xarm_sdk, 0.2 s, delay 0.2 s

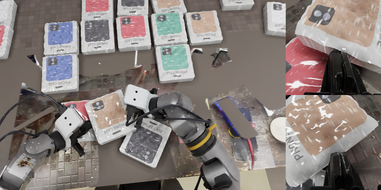R 304 33 55, 13 69 -71, 98 -19 0, 0. L 257 138 54, 57 -56 -60, -70 -71 -1, 0. Camera 101 -14 680, 37 2 -93, 4 -100 0
right.set_servo_cartesian([304.0, 33.1, 55.0, 179.8, -44.4, 79.4])
right.set_gripper_position(0)
left.set_servo_cartesian([257.1, 138.4, 54.2, -179.4, -52.9, -44.8])
left.set_gripper_position(0)

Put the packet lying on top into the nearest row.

right.set_servo_cartesian([300.2, 11.0, 56.1, 180.8, -44.3, 77.5])
left.set_servo_cartesian([258.6, 104.6, 54.4, -180.6, -53.5, -47.9])
